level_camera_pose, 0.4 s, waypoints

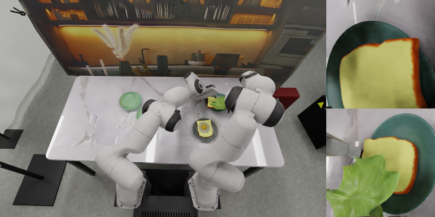R 458 1054 708, -60 79 12, 80 60 3, 8. L 338 1127 792, 68 70 -21, -68 71 19, 77. Camera 1183, -2 85 53, 100 2 0
R614763427440579512580560503008 L585782448568570479432571519077

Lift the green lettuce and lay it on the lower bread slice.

R614763427440579512580560502006 L584782448567571480432570520078
